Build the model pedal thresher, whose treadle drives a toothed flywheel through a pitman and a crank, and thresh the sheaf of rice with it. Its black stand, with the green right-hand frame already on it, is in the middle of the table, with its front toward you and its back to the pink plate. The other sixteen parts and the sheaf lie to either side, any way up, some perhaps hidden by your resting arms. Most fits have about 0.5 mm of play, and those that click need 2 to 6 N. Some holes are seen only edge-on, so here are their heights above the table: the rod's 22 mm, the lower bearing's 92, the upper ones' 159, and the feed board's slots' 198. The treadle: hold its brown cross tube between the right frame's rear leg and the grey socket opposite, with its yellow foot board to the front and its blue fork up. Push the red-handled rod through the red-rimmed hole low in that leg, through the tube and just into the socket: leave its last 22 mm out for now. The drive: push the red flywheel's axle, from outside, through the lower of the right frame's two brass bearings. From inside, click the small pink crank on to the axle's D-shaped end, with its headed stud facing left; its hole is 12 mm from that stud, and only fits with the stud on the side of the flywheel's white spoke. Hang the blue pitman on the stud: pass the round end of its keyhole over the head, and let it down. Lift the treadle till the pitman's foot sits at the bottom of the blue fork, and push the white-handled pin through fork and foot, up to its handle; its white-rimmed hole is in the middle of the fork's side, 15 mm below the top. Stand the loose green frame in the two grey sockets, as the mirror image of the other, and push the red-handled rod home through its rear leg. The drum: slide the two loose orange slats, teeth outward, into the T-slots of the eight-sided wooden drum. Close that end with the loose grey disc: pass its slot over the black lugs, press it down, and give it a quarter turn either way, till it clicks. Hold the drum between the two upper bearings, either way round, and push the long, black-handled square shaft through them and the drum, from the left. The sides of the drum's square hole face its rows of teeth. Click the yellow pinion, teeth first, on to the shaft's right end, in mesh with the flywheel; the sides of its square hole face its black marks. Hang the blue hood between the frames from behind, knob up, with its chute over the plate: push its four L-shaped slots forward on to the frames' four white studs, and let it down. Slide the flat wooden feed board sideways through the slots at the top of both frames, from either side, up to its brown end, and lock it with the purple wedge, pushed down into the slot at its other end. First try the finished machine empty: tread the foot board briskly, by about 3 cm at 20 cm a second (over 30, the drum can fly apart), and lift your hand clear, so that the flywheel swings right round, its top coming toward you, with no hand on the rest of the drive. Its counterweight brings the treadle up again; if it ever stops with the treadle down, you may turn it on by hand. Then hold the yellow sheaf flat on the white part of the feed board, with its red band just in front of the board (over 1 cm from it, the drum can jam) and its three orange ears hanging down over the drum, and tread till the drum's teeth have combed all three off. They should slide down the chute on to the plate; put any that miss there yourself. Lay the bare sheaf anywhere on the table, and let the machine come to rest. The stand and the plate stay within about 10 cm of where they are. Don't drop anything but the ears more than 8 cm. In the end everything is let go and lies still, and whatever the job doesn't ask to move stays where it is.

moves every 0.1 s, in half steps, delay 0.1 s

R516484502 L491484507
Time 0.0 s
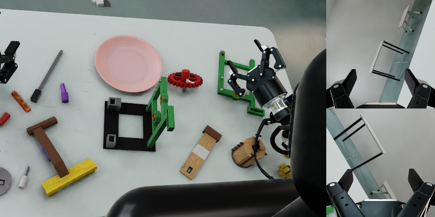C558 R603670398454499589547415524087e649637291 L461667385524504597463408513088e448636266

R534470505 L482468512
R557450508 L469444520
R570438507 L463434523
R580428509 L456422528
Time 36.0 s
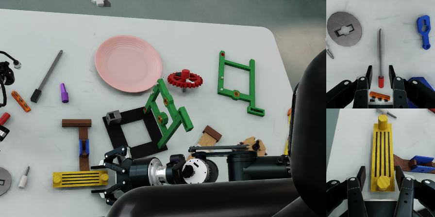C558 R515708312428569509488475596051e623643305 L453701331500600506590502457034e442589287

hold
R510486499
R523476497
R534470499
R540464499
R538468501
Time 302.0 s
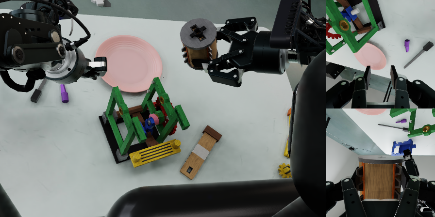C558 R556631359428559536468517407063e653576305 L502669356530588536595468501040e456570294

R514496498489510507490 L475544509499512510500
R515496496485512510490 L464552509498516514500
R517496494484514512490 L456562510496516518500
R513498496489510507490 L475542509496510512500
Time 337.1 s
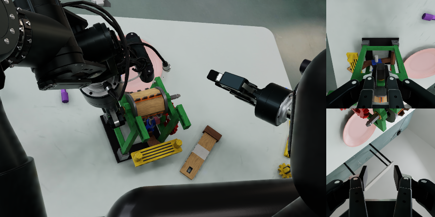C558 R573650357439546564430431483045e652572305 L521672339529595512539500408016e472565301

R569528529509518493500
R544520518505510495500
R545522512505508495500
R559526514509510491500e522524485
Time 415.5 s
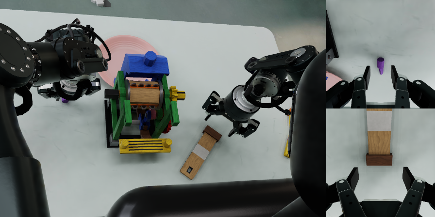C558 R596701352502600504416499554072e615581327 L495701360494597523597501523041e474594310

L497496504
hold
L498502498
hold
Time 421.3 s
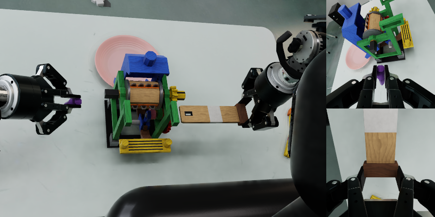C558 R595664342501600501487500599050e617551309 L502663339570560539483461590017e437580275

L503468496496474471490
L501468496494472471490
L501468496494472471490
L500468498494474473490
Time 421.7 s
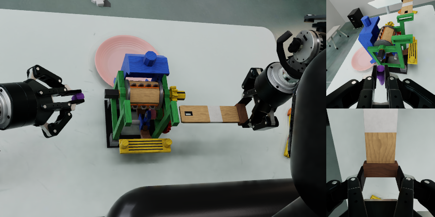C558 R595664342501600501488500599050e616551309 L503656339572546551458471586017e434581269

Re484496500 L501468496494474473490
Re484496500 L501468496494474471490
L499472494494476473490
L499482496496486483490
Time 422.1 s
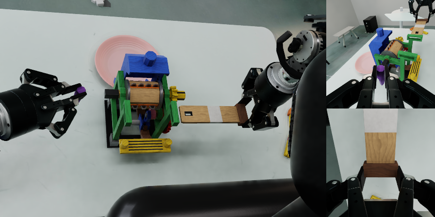C558 R595664342501600501487500599050e615550309 L503650338570535563438486577017e433581265

L501486496498488488490
L502484498498488488490
L503484496496490487490
L501488496497490490490
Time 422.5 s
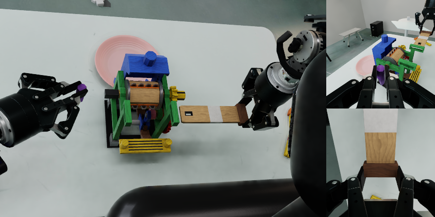C558 R595664342501600500488500599050e615550309 L503647338568530567431493572016e432582262

L503488496497492490490
L505488495497492490490
Re486498500 L503488496497494492490
Re486498500 L502494498
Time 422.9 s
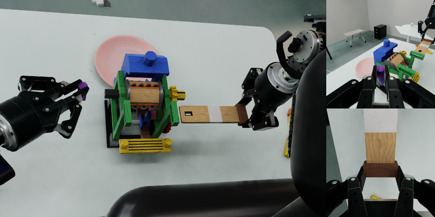C558 R595664342500600500488500599050e614550309 L504644337566526571427500568016e432582261

hold
hold
hold
R496500501
R490500501
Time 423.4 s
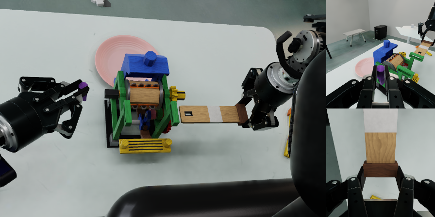C558 R595664342501600500488500599050e613550309 L504644337566526571427500568016e432582261

R488500500
R490500501
R492500501
R492502501
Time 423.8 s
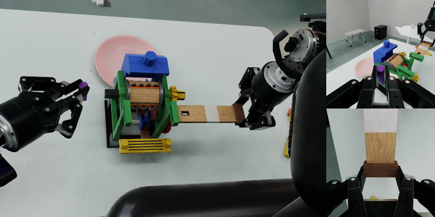C558 R593664342501600500487500599050e612550309 L504644337566526571427500568016e432582261

R490502499
R490500499
R494500499
hold
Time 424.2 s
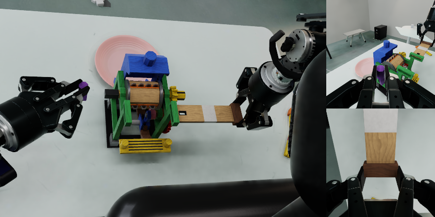C558 R592664342501600501488499599050e610550309 L504644337566526571427500568016e432582261

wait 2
R476500497
R456500494
R448500495
R446502495
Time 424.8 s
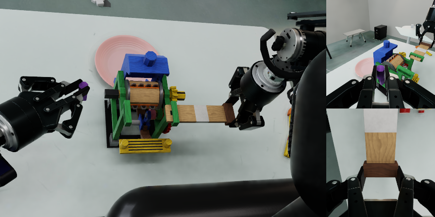C558 R584664341500600500488500599050e607550309 L504644337566526571427500568016e432582261

R444502494
R450502495
R470500498e495508507
R474500497e501508508
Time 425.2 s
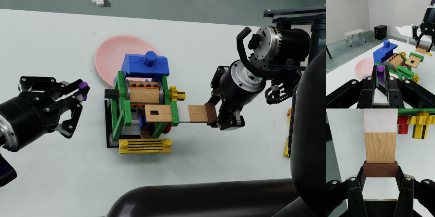C558 R575664340501600501487499599050e601551310 L504644337566526571427500568016e432582261

R472502496
R472502496
R482502498
R484500498
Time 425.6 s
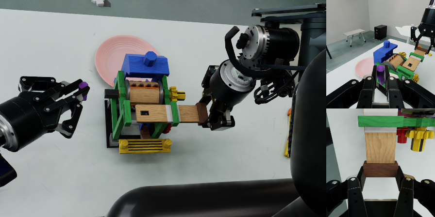C558 R570664339501600501487499599050e600552311 L504644337566526571427500568016e432582261

R486500498
R488502500
R490502499
R492500499
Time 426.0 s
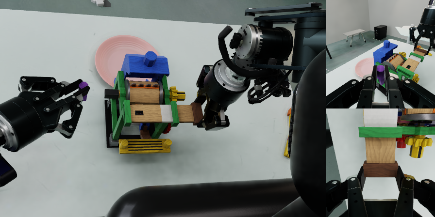C558 R567664339501600501487500599050e598553311 L504644337566526571427500568016e432582261

R492500499
R490500499
R494500499
hold
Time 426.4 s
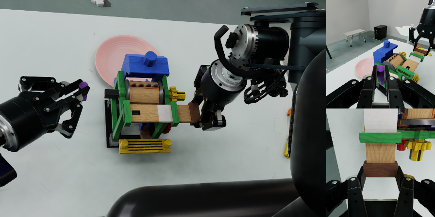C558 R566664339501600501488499599050e597553311 L504644337566526571427500568016e432582261

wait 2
R484500498 L519502496
R472500496 L539504493500500502490
R468500498 L556504489
R472500498 L556504489498502502490
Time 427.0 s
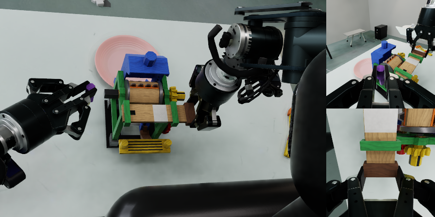C558 R562664339501600500488500599050e595554311 L510644337565527571426499568016e432583265

R482500498 L542504491
R488500498 L535504495
R492500499 L531504496
R492500499e505506507 L529504492498502502490
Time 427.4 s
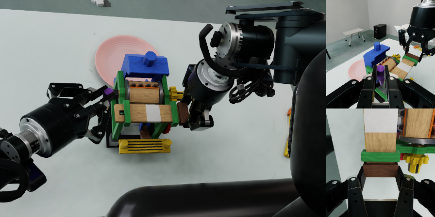C558 R559664338501600501488499599050e593554311 L518645336565528571427499568016e434584270

R492500499e505506507 L523504493
R494500499 L516500498
L514502498
L514504498
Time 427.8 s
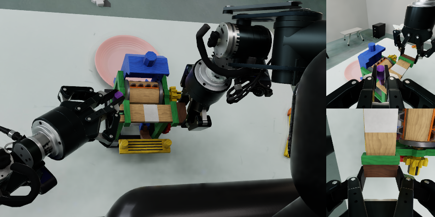C558 R559664338501600501488499599050e593555311 L521645335565529570427499568016e435585274

L517504496
L517504496
L512504498
L506502499e496510497
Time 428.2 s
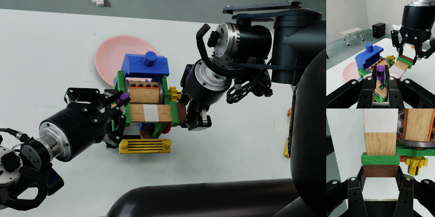C558 R559664338501600501488499599050e594555311 L524646335565529570427499568016e436587276

Le495508493
hold
hold
hold
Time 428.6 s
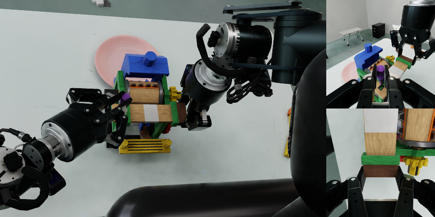C558 R559664338501600501488500599050e594555311 L524646335565529570427499568016e435588276

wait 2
L498506500
L498510500
L498512502500500498490
L498512502
L498514500
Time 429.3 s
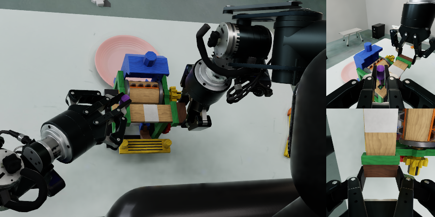C558 R559664338501600501488500599050e594555311 L524647335566528570427500569016e436589276

L500512500
L500512500
L500510502500498500490e498518498
L500508500e497516496
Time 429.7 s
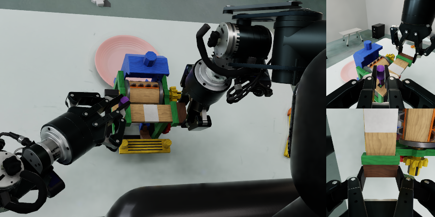C558 R559664338501600501488500599050e594555311 L524649335566528570427500568016e436591277

L498506500
L498504500
hold
hold
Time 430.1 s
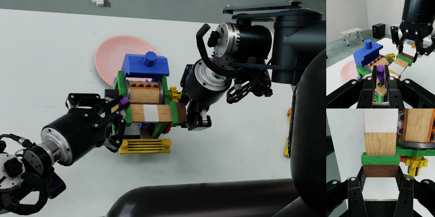C558 R559664338501600501488500599050e594555311 L524650335565527570427500568016e436593277

hold
L500510500500498500490
L500516500500494500490
L500522500500494502490
L502520500500494502490
L502514500e497524494
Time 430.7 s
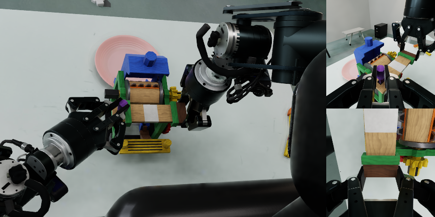C558 R558664338501600501488500599050e594555311 L524653335562528573424499565016e436596278

L502512500e496526487
L498512500498498498490
L498510500
L502508500
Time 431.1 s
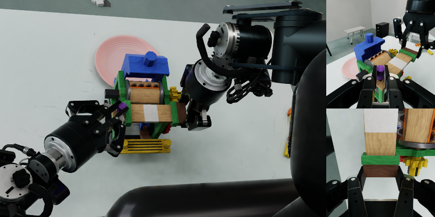C558 R558664338501600501488500599050e594555311 L524655335562528574423500564016e436599277

L502512500
L502508500e497518492
Le495514489
hold
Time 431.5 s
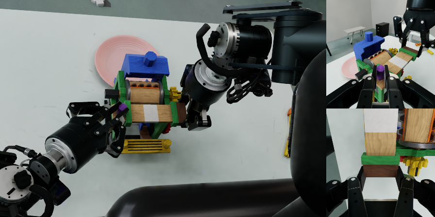C558 R558664338501600501488500599050e594555311 L524656335562528574423500564016e436601276

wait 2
L500504500
L500506500
L500506500
L500506500
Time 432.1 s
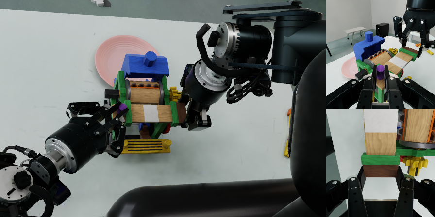C558 R559664338501600501488500599050e594555311 L524656335562527574423500564016e435602276

L500506500
L498506500
L498506500
L498506500
L498506500
L498506500
L498506500
L498506500
L498506500
L498506500
L498506500
R500500500500500500518 L500502500
R500500500500500500518 L500498498
R502480500500500500514 L500500498500498502514
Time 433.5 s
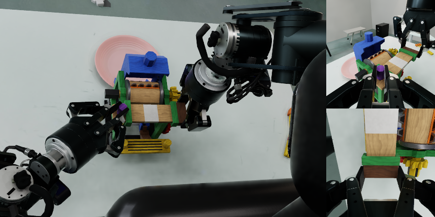C558 R558664338500600500487500599065e594554311 L525656335562528574424500564016e435602276

R504458501 L500500500500498500508
R503468504 L500500500500500500505e494512485
R501472504 L490494487e486504468
R504470501 L479490479
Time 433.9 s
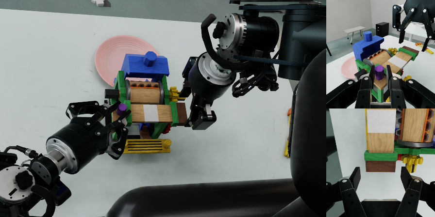C558 R558658338500600500487500599067e595552309 L524656334561528574423499564024e435602273

R501468504 L481490477
R504480503 L488494486
R504492503 L491494489
R504498501 L492494487
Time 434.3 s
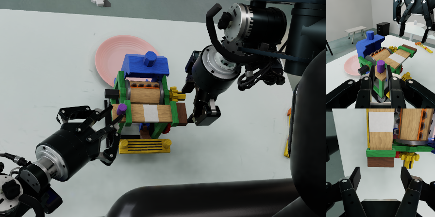C558 R558654338500600501487499599067e596550307 L521655330561528574423499564024e432600268

R504500501 L492494487e492498471
R504500501 L491496489e492500471
R504500501 L489494488
L489494488
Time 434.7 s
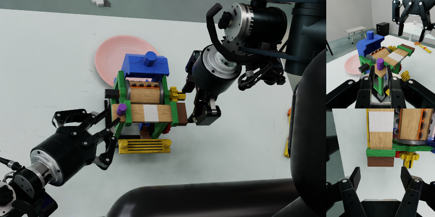C558 R558654338500600500487500599067e596550307 L519654328561528574423499564024e431599265

L493494493
L499498496
hold
hold
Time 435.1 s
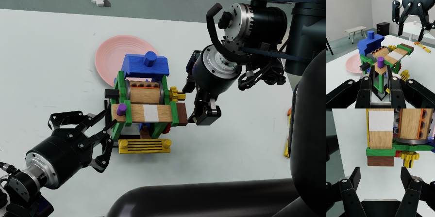C558 R558654338500600500487500599067e596550307 L518653327561528574423499564024e431598263

hold
hold
hold
hold
hold
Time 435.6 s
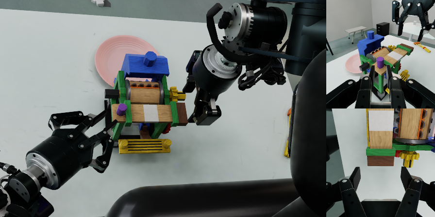C558 R558654338500600500487500599067e596550307 L518653327561528574423499564024e431599263

R522510499501496496477 L503518490492498497476
R543520498503492492477 L505536480484498496476
R559526494504488488485 L508552471476498495487
R566526493502484488500 L512556467475498495500
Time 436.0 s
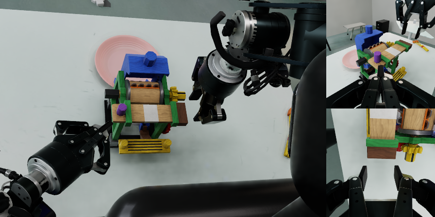C558 R566657338506600503482498598045e597549307 L519659324561533572422507563000e431601264

R559524494501486490500 L515552466476498495500
R559524494503486490500 L519548464476498497500
R566524491503484490500 L523550463476500497500e504534499
R568524491501482490500 L530548460475502495500e506536497
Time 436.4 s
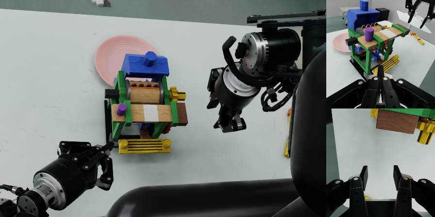C558 R579662337513599507470497595044e600549307 L523669316562543566422520560000e432605265

R539514493501490494500 L515532476484500496500
R539514493501490496500 L525524479486504496500
R557520496503484492500 L538530473480506497500
R570524491501482492500 L549534466476508497500
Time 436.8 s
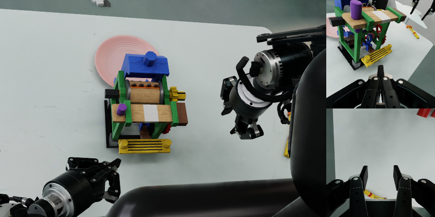C558 R590665337518598511460497592044e603549307 L529676310564551558424530558000e434611266

R540516491499488496500 L531520482486506496500
R540516491501490496500 L538510499494510501500
R555522493503482496500 L553512509493516507500
R570528487501480496500 L569506511493520507500
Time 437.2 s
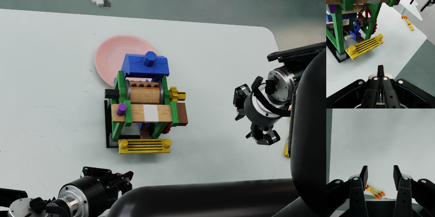C558 R601669337521597515449497586044e606549308 L537681307567557547428535560000e437616272

R540518489500488498500 L541502512497512504500e523522527
R538520489500488500500 L522498533505504511500e519518521
R553528495502480500500 L511506552506500519500
R566534489500480498500 L517498565509500519500
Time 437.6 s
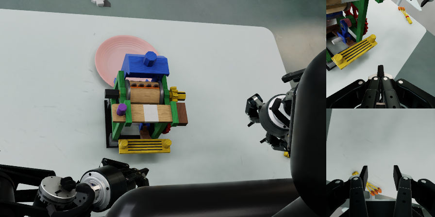C558 R611673337520596520438496579044e611551310 L543682313564563544429529564000e443619280

R540522489498488500500 L510498542508500513500
R537524495500490502500 L501496536509496509500
R548534506502482502500 L488502545508492513500
R563542500500482502500 L487502555510490515500
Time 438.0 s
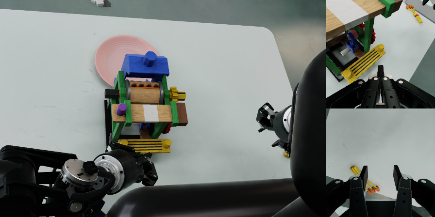C558 R621678337517596524429495570044e615554312 L543682322557566549424518563000e447621285

R538526499500490502500 L493500535507494509500e512514504
R538526501500492500500 L495500522503494504500e502526484
R546534514502484500500 L489504521503492504500
R561540512502484498500 L487504524503490506500
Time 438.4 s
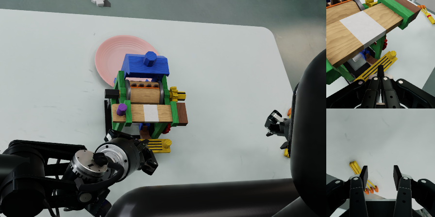C558 R630684339514595527421494562044e620560316 L542681329551567555421510561000e449626283

R538526505500492498500 L490506513499492504500e517574436
R540526505500492498500 L496508499496494497500
R550530515500486498500 L500506498
R563536511499486496500
